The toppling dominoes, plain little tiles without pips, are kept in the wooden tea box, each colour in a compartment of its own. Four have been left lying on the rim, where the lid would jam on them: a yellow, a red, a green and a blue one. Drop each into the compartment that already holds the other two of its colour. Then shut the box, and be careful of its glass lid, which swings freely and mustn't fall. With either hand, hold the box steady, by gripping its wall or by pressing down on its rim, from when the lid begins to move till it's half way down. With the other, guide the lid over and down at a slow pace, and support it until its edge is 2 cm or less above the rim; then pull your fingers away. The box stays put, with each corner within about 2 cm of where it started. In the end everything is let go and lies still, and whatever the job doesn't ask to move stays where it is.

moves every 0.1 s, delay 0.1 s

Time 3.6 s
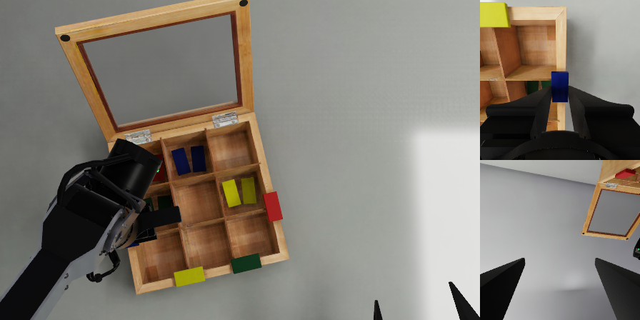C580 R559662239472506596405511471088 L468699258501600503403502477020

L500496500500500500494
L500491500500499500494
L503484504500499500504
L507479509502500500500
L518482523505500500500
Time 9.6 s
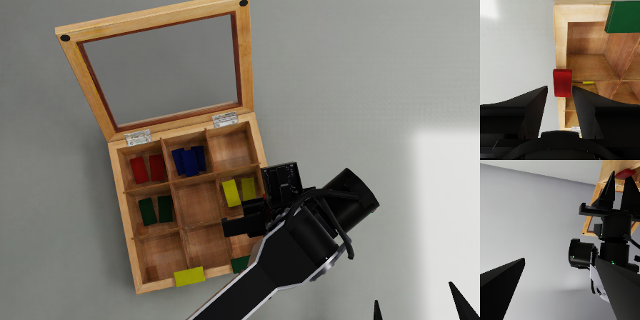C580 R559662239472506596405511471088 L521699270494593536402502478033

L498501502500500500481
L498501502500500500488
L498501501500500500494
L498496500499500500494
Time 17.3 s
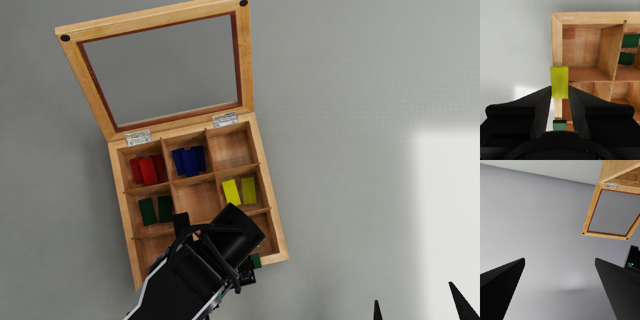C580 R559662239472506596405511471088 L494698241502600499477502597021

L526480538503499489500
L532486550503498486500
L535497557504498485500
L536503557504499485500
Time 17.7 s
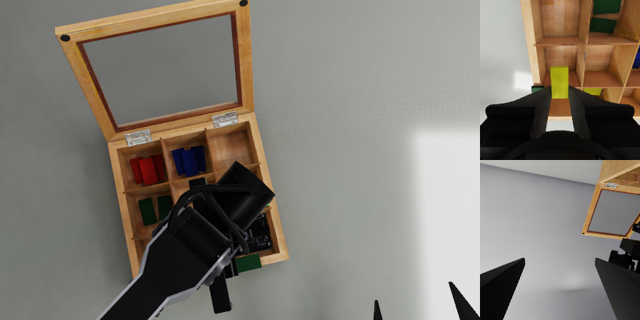C580 R559662239472506596405511471088 L503692254516599501478502597021

L529512547503499487500
L521518537503498490500
L510522520502499495500
L503523509
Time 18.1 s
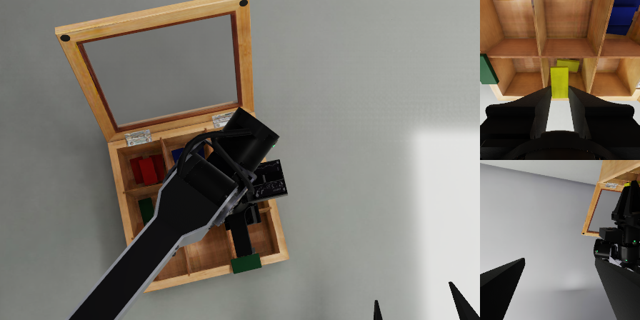C580 R559662239472506596405511471088 L513697270531595505477502597021

L499518503
L497514501
L498507501
L498503501
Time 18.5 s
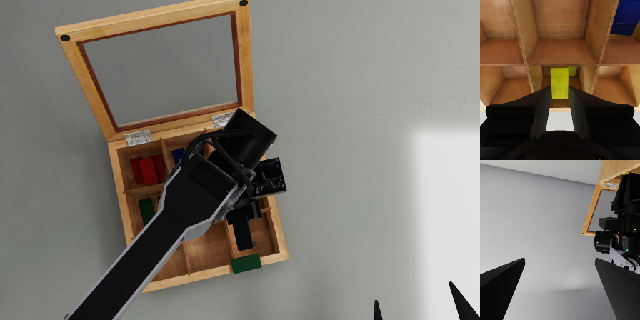C580 R559662239472506596405511471088 L513703271532595506477501597021

hold
hold
hold
hold
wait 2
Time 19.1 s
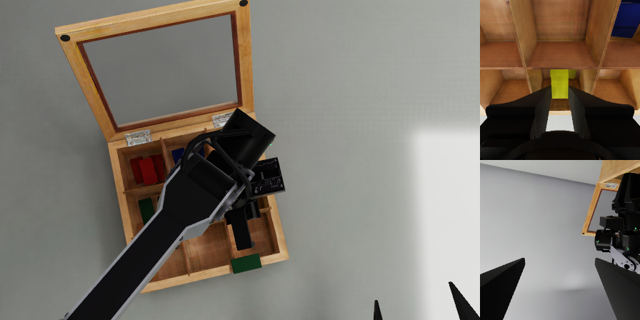C580 R559662239472506596405511471088 L513704271532595506477502597021

hold
hold
L500500500500500500514
L500500500500500500514
L500500500500500500510
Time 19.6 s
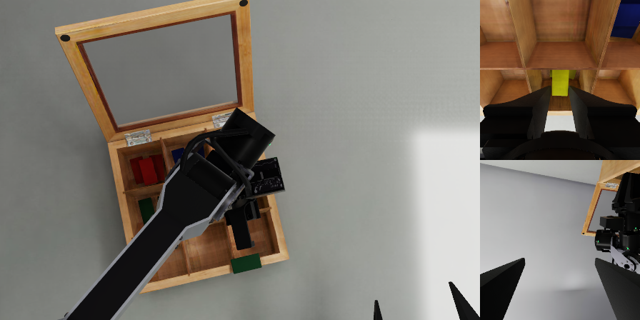C580 R559662239472506596405511471088 L513704271532595506477502597028

hold
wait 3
L499495500
L497490499
L494481495499500501500
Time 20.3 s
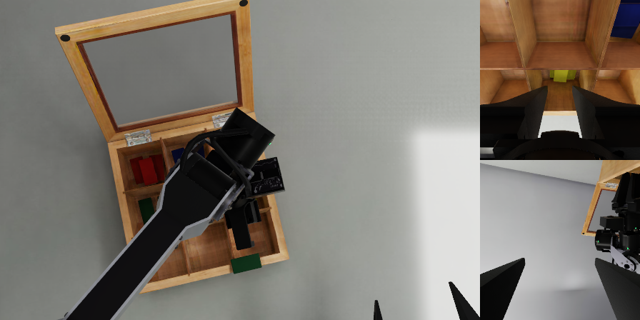C580 R559662239472506596405511471088 L513704271532595506477502597033

L493472492499500502500
L495472478497500506500
L498476466495501510500
L502485452491501514500
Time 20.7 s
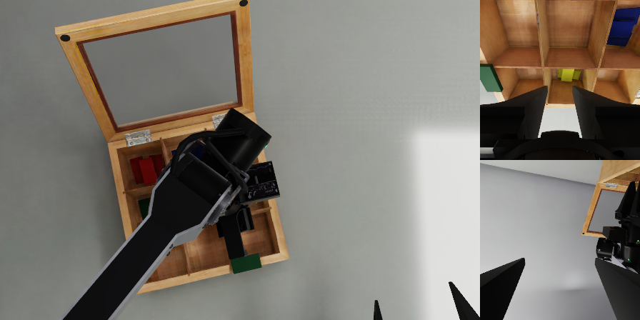C580 R559662239472506596405511471088 L509696266526597501476505597033

L506491445490502516500
L504499456493502513500
L504506468495501510500
L501514483497500506500
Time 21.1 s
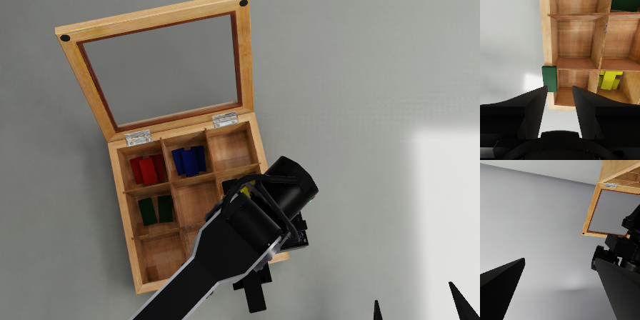C580 R559662239472506596405511471088 L512693248510599490477512597033

L499519492499500503500
L499517496
L498512497
L499506499
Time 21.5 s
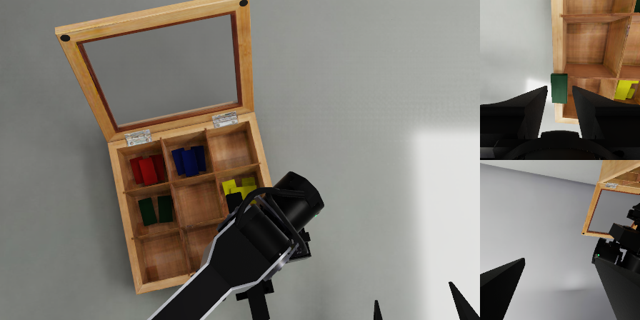C580 R559662239472506596405511471088 L511699245506599487477514596033

L500502500
hold
hold
L500500500500500501481
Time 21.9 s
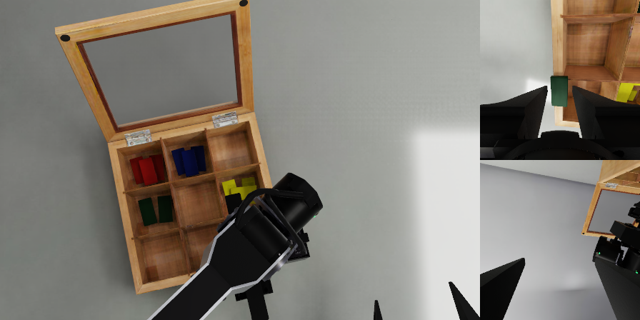C580 R559662239472506596405511471088 L511700244506599487477514596033

L500500500500500501481
L500500500500500501488
L500500500500500501494
L500500499500500500494
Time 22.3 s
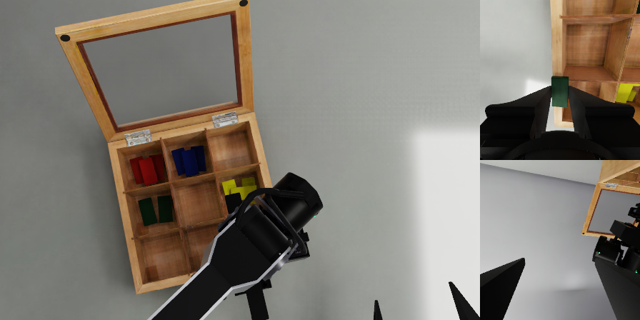C580 R559662239472506596405511471088 L511700245506599487477514596021

L500500499500500500494
L500500499500500500504
L501500499
L500495500
L500490500
L491486506501500500500
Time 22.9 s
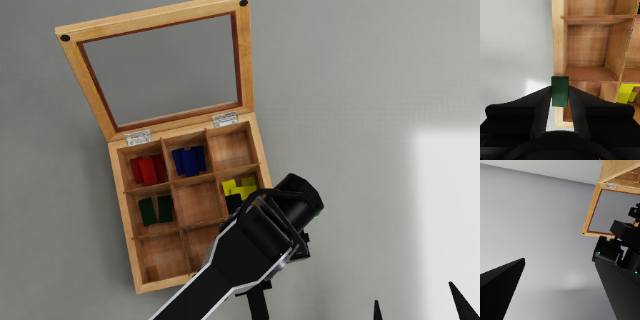C580 R559662239472506596405511471088 L511699244505599487477514596021

L484483512502500500500
L468485521504500500500
L455491529505499500500
L446496531505498501500
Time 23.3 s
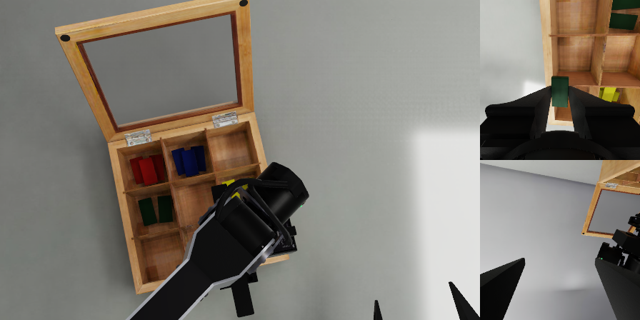C580 R559662239472506596405511471088 L504694249504599491478510597021

L445499530504499502500
L450502527504499501500
L455505525504499500500
L469512516
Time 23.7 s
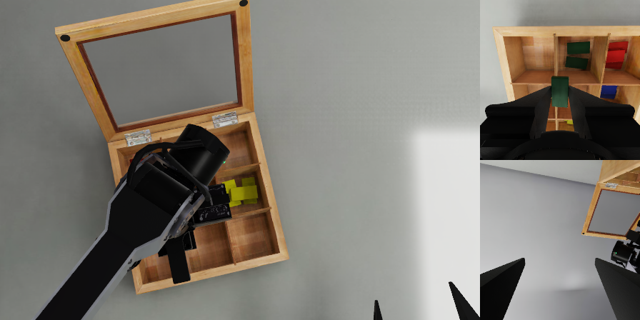C580 R559662239472506596405511471088 L484694260503600497477504597021

L481519509501500501500
L492524503
L497525500
L497521498
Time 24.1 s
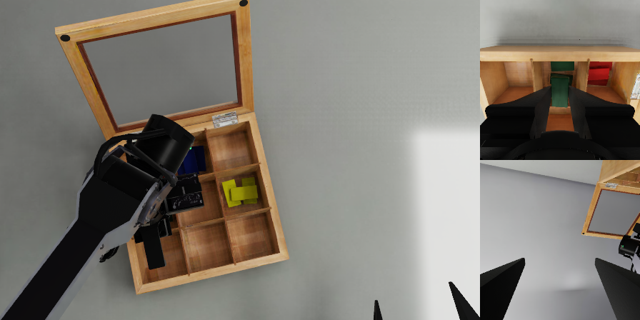C580 R559662239472506596405511471088 L477700264503600500476501597021

L497515499
L498508500
L499503500
hold
